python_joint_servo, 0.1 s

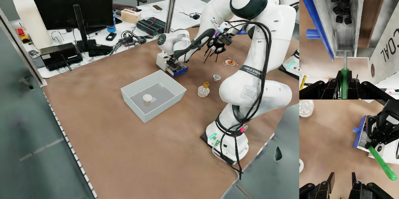R joints 63 39 -5 -87 -4 147 -42, 420 155 175, 26 30 -92, 91 23 33, 37. L joints -45 32 35 -121 -82 114 -41, 521 261 92, -6 -73 -68, 100 -6 -3, 16. Camera -57 1133 788, 48 -45 -76, -62 -78 7
right.servo_j([1.093, 0.678, -0.081, -1.522, -0.077, 2.569, -0.738])
right.gripper.move(0.037)
left.servo_j([-0.779, 0.554, 0.604, -2.106, -1.427, 1.994, -0.710])
left.gripper.move(0.016)

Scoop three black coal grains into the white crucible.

left.servo_j([-0.766, 0.560, 0.608, -2.106, -1.414, 1.984, -0.702])
left.gripper.move(0.000)
